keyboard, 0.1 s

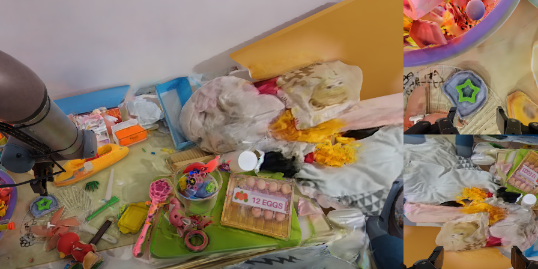R 527 328 707, -10 87 49, -97 2 -24, 88. L -500 881 716, -12 99 -2, -1 2 100, 56. Camera 964, 0 67 74, 100 0 0

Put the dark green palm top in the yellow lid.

L> d12 w7 e7 l1 z5
